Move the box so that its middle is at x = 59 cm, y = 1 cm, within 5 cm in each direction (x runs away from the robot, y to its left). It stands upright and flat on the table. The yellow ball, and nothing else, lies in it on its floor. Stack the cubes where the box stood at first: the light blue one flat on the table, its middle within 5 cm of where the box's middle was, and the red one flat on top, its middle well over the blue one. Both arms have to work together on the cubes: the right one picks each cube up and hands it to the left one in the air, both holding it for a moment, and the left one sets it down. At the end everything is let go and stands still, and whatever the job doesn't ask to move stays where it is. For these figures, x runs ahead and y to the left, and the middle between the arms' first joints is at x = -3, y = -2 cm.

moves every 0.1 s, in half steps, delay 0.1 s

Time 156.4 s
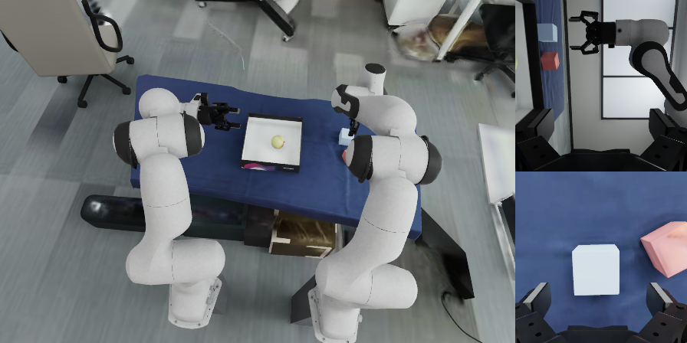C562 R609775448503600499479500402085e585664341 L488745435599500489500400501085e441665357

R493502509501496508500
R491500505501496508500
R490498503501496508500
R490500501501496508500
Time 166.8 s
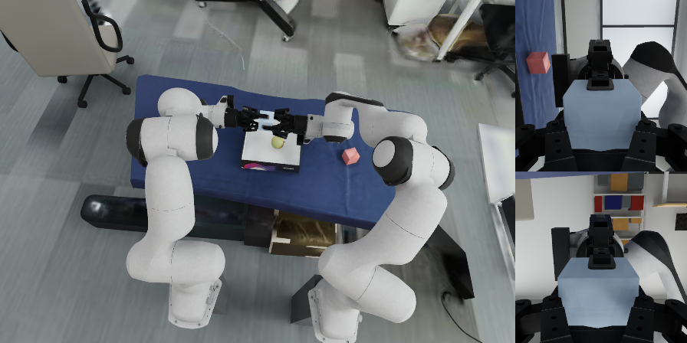C562 R511745433401499511489500401044e599667340 L514744432599499488499400501043e449661355

R500504498 L499504506
R500504498 L499504506
R499504496500500498540 L499504506
R501502496500500498540 L499502506
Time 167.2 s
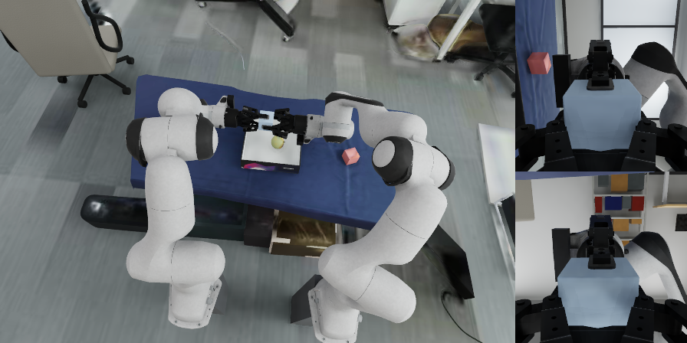C562 R511745433401499512488500401044e599667339 L514745432599500488500400501043e450661354

R501502496500500498540 L499502506
R502500498500500500533
R532498498500500500524 L470494502
R562498496500500502514 L442492502497502494490
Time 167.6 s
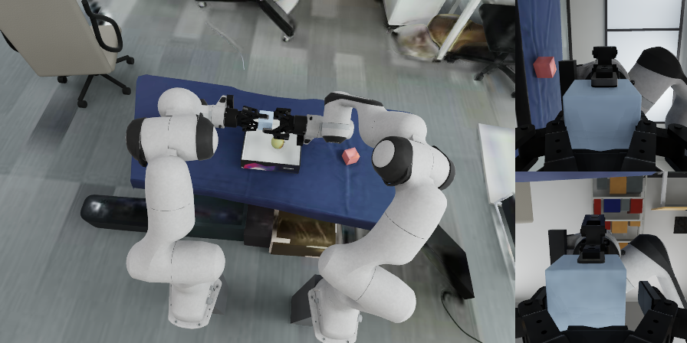C562 R510745433401501511489500401076e599666339 L513746434600502490502400500043e449661354

R600498493502502486500 L398492503500504514490
R626494490502500471500 L367492501502506532490
R641492486504500455500 L347494502503510552490
R643490481505498445500 L342494507502508564490
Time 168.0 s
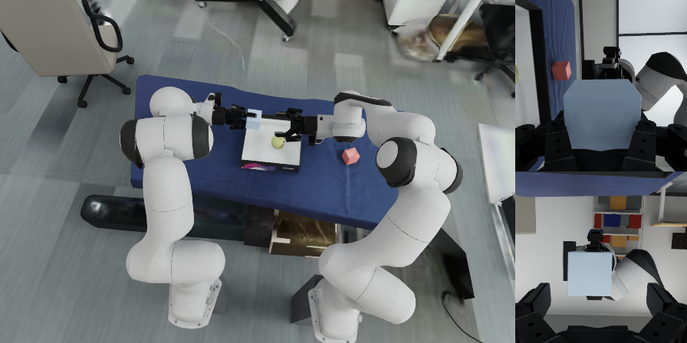C562 R524748432401511511490504401085e600663336 L498748436599512493512401497043e446660353

R639500480506496437500 L346500512499506571490
R635512480505498433500 L353510515497506573490
R631528481503496431500 L357526519497506573490
R629540483503496431500 L360540524498504575490
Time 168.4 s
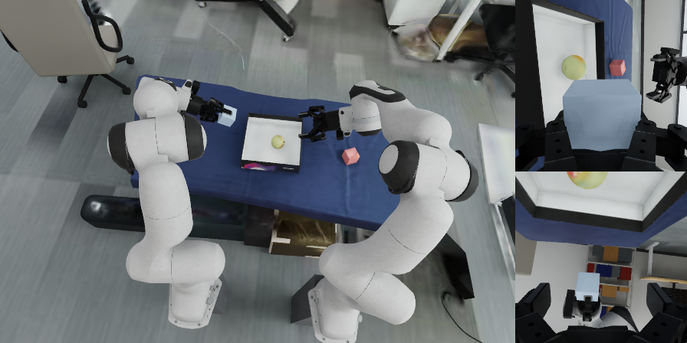C562 R547749430410543509496512401085e597653327 L472748440588547495547412492043e444654347

R625550486503494433500 L363550530496504575490
R621554488501494433500 L363556532496502575490
R621560488501492433500 L363562534496502575490
R620562488499492434500 L364572536496502575490
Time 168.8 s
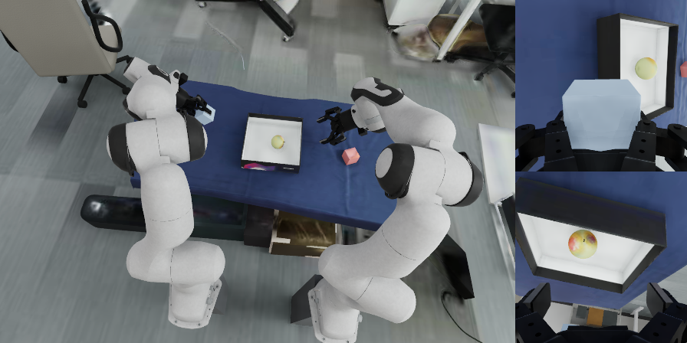C562 R568756427432573507506515401085e593648322 L449753446563577498577437489043e445652346

R620564490500490436500 L371594535494500575490
R620564490500490436500 L379614534494500575490
R618564491498490438500 L411632526495500573490
R614562489496492440500 L436644516495498569490
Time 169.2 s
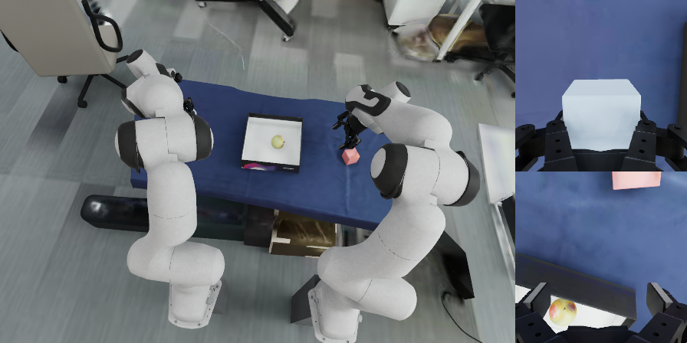C562 R588765425462593504519512403085e590647322 L429764452530595502595470488043e449655349

R598556491495492448500 L466642504493498553490
R584552493496494454500 L483638492493498539490
R564546498497496464500 L488620485491498525490
R551544501496498472500 L484604482492496515490
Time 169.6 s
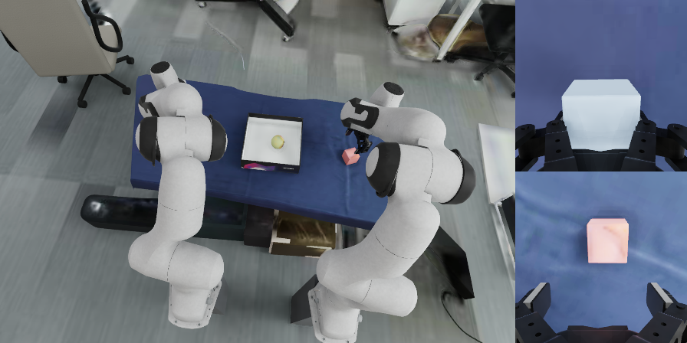C562 R605771423490600501529504404085e588647323 L424783456506600504599495488043e456663355

R531538504498502484500 L484582482491496509490
R515532506499504492500 L490566485493496505490
R507526507 L496546488492496503490
R503524506498506500500 L501532492492496501490
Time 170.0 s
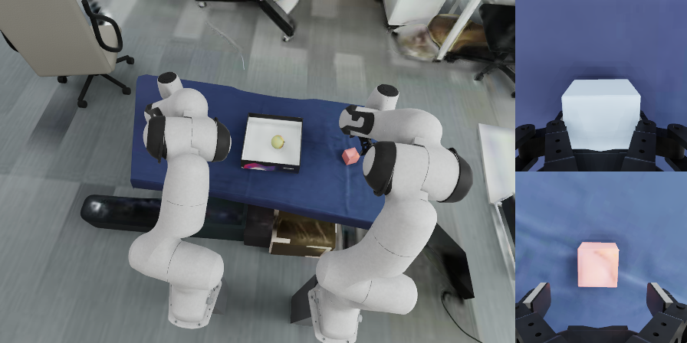C562 R609773422500600501531501405085e587647324 L422792455500600503599500488043e458668359

R503524506498506500500 L501524492494496499490
R503524506498506500500 L501522494494496499490
R501524506498506500500 L501522494494496499490
R501524506498506500500 L503522494494496499490
R501524506498506500500 L503522494494496499490
R501524506498506500500 L503522494494496499490
R501524506498506500500 L503522494494496499490
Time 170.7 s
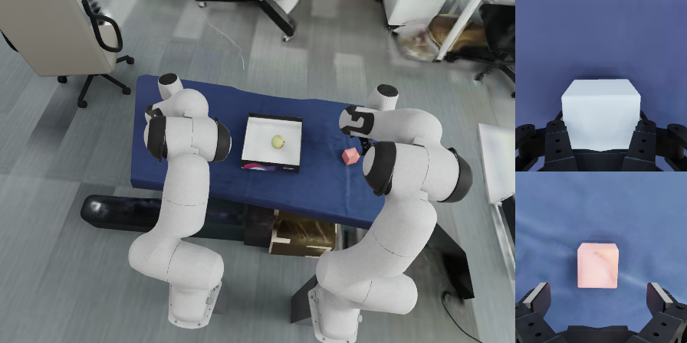C562 R609773422500600500531500405085e587648325 L422794455500600503599500487043e458669359

R501520508 L501522494494496499490
R503514510 L501520494494496499490
R503506510 L499514496494498501490
R503500510 L500510498
